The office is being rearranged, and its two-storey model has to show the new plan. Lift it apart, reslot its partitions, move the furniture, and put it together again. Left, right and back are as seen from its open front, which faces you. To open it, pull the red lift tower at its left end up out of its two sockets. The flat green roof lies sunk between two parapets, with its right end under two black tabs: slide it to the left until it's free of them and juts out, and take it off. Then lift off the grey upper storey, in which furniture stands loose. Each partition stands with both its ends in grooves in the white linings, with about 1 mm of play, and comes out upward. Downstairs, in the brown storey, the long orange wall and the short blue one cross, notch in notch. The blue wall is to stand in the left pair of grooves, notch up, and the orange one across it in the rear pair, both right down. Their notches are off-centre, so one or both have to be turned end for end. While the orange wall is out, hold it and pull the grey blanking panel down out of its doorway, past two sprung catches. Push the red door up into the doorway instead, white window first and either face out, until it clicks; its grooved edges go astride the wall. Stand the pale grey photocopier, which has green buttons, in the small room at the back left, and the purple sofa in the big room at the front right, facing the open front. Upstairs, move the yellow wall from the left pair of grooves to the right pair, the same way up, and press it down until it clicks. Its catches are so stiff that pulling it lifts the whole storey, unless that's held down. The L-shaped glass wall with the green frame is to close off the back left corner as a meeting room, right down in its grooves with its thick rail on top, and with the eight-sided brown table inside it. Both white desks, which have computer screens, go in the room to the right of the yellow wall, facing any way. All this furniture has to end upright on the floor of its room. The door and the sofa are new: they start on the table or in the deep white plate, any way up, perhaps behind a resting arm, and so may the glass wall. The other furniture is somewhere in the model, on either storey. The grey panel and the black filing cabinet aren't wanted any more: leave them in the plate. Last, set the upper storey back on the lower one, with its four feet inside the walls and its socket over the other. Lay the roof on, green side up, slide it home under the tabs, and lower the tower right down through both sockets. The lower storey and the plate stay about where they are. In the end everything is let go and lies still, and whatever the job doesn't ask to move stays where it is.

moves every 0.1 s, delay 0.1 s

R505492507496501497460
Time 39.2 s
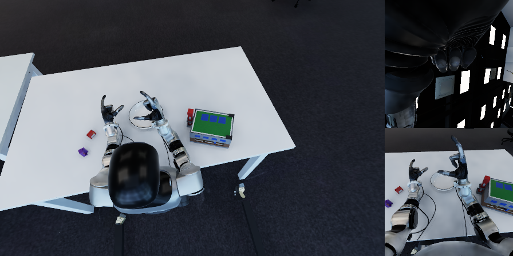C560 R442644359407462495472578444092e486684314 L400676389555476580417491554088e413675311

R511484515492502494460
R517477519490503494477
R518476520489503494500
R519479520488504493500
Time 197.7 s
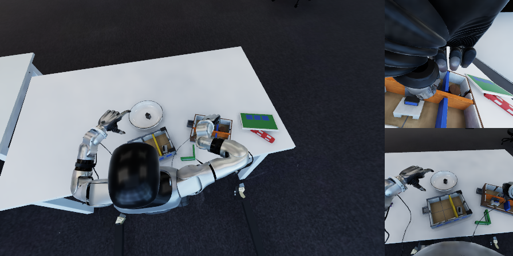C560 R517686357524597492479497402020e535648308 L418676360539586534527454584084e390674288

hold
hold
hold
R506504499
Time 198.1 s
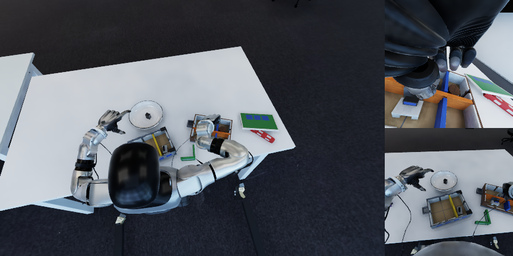C560 R517686357525597492479497402020e535648307 L418676360539586534527454584084e390674288

R512509498501500501500
R510508498
R507507500
R505507501
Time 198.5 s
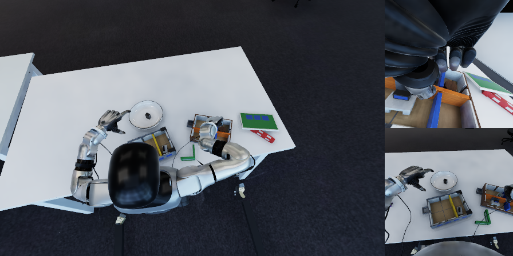C560 R520689356525597492479498402020e536648305 L418676360539586534527454584084e390674288

R506508499
R503507500
R502507500501500501500
R501508500
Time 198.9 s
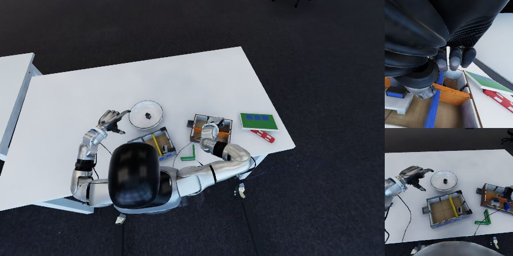C560 R522691356525597493479498402020e537649304 L418676360539586534527454584084e390674288

R500508499
R500508500
R500509499
R500506499499501501482
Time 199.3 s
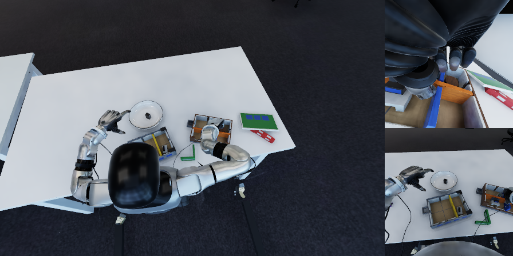C560 R522694356524597494480499402020e537650304 L418676360539586534527454584084e390674288

R500503499499501501482
R501502499
R501502499
R500502499
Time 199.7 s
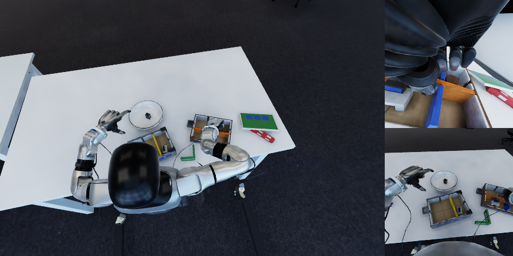C560 R522695356524597494480499402008e537650304 L418676360539586534527454584084e390674288

R500502499
R500502499
R500502499
R500501499
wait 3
R500491499
R500481499
R500473499
R501470500
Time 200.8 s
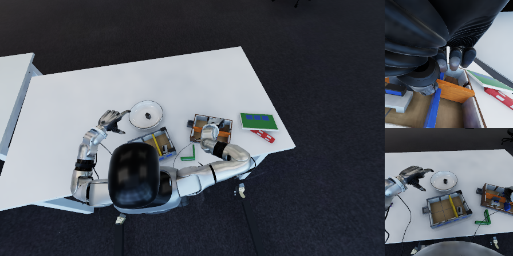C560 R522691356524597493479498402008e537649304 L418676360539586534527454584084e390674288

R498470502502499501497
R495469504503498501497
R484468511507496505497
R474469516511494508497
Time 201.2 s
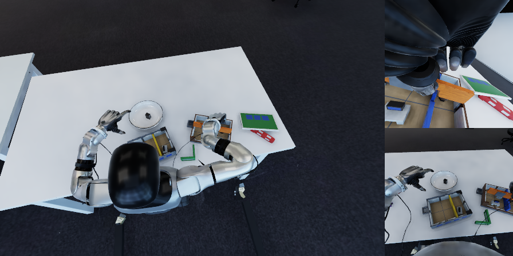C560 R521680358522598496479500402008e537644303 L418676360539586534527454584084e390674288

R467470519514493511497
R466470519516493511497
R465470517517494512497
R466471516518494512497
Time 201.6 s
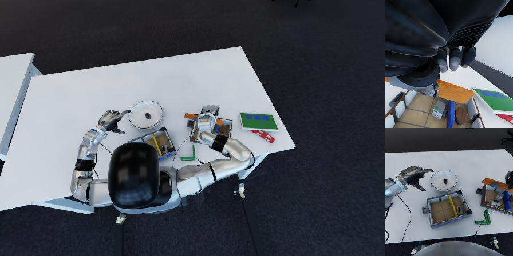C560 R511673363510599510485511402008e536645306 L418676360539586534527454584084e390674288

R466472513519494512497
R467472512520493511497
R466472509520493511497
R466472507520493512497
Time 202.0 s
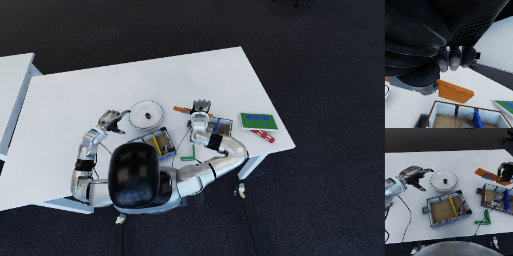C560 R499666367494596527490527404008e533649312 L418676360539586534527454584084e390674288

R466475504519494512497
R467475502520494512497
R467478499520494512497e484522514
R468480496520494511497e482525512
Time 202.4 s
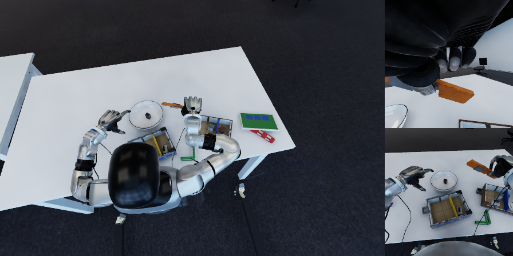C560 R486659368475585546491545411008e527655317 L418676360539586534527454584084e390674288

R469481493520494511497
R471481492520495511497
R471485489518494511497
R471487488517494511497
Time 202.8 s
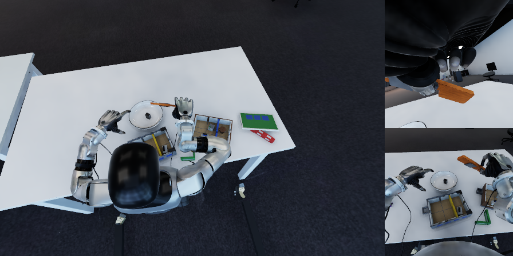C560 R475656366461571559489560421008e520664320 L418676360539586534527454584084e390674288

R473489486516494510497e478529499
R474490485515495509497e478532495
R480489487515496507497
R485487489514497506497
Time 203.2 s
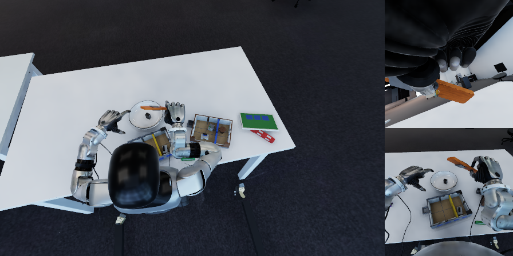C560 R466655362450557565486569429008e513673320 L418676360539586534527454584084e390674288

R487491489511497505497
R489492490509497504497
R490495490507497503497e489518488
R491496491506498503497e489519486
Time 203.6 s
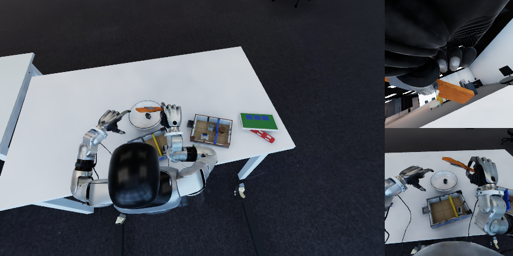C560 R463654360446550568484573434008e510677318 L418676360539586534527454584084e390674288

R492493492507498503497
R493491493508499502497
R493493492507498502497
R494495493505498502497e494508492
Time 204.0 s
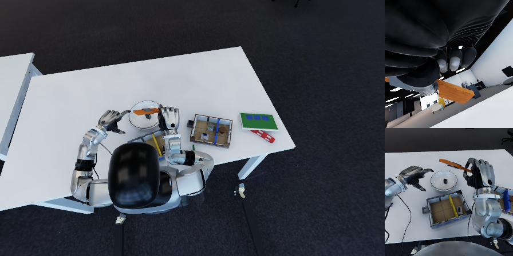C560 R461654358444545570482576437008e507682314 L418676360539586534527454584085e390674288

R496496495503498501497e496507493
R498494497503499501497
R499493497503499501497
R498495496
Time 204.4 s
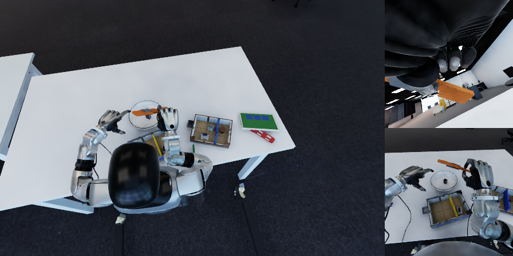C560 R460654358443543570482577438008e506684312 L418676360539586534527454584085e390674288

R498495496
R499496497
R499497498
R499499499
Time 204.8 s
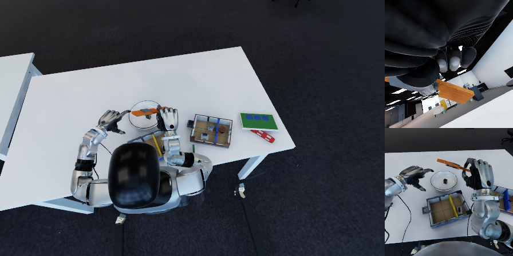C560 R460653357442542570482577439008e506684312 L418676360539586534527454584085e390674288

hold
hold
hold
hold
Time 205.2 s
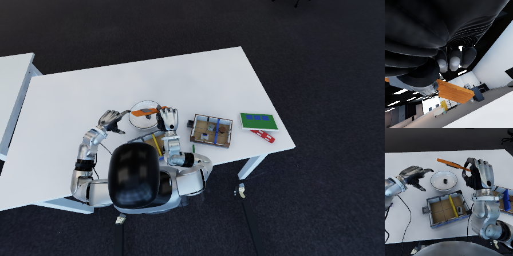C560 R460653357442541570482578440008e506684312 L418676360539586534527454584085e390673288

L505493500501505494460
L511487500502510488460
L515482499503514482481
L516481499503514481500
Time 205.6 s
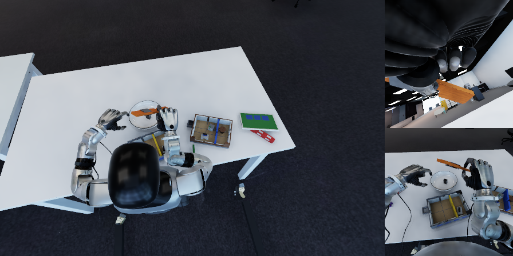C560 R459653357442541570482578440008e506684312 L420674360547582532529451582045e390673289

L517480499503514481500
L517480499503515481500
L517481498502515481500
L517482498502515481500
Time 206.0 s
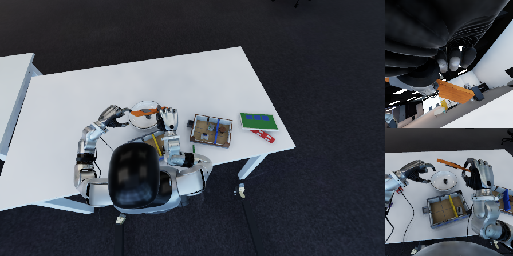C560 R459653357442541570482578439008e506684312 L425667360568568526531441575045e392673294

L517482498502515481500
L517482498502515481500
L517482498502515481500
L517482498502515482500
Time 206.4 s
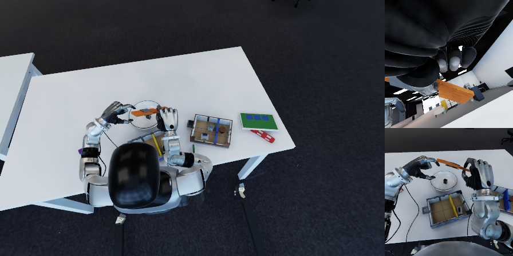C560 R459653357442541570482578439008e506684312 L432659360587548513528431567045e396672301

L517482498503515482500
L516482498503515482500
L516482498502515482500
L515482498502515482500
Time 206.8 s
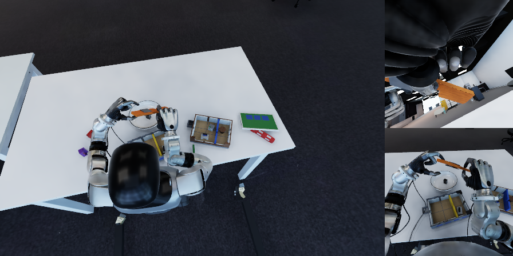C560 R459653357442541570482578439008e506684312 L437653360595531501524424561045e401671307

L510489498501509488500
L504496498501504494500
L501500498
L502499499
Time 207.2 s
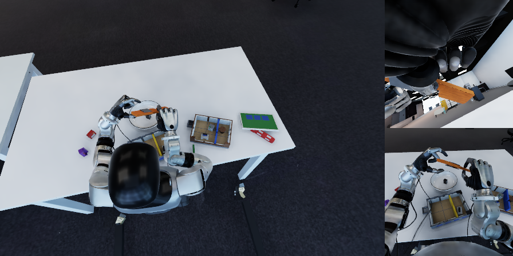C560 R459653357442541570482578439008e506684312 L440650360598518492519421558045e406670311

L502499499
L502499499
L502499499
hold
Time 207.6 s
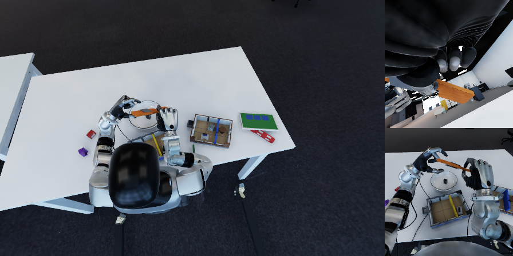C560 R459653357442541570482578439008e506684312 L440650360598518492519420558045e406670311

hold
hold
hold
L504498497500500501500
L507497494
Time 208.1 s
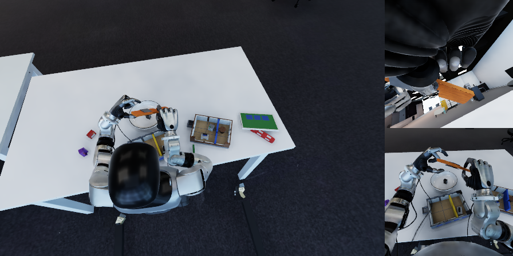C560 R459653357442541570482578439008e506684312 L440649359598518491519420557045e406671311

L511496491
L511496491499500502500
L511496492
L509496493
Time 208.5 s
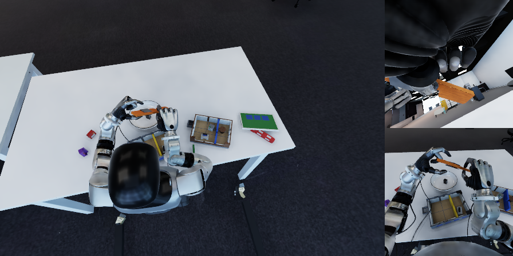C560 R459653357442541570482578439008e506684312 L443648356598518490521421557045e405673308

L508497494
L504499497
L504500498
L504500497
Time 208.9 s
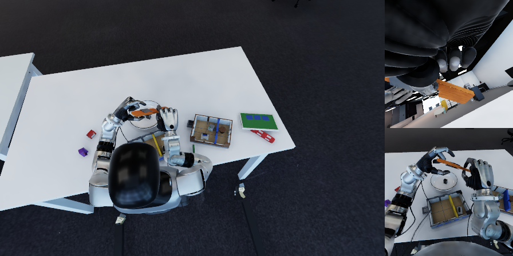C560 R459653357442541570482578439008e506684312 L446647354598519490521421557045e404674307

L505499496
L505499496
L503500498500499500460
L501501499500499500460
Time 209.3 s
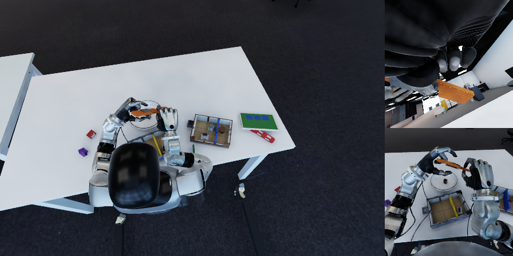C560 R459653357442541570482578439008e506684312 L448646353598519490522421557022e404675306

L499501501500498500480
L499501501500498500491
L499501501499499500491
L499501501499499501491
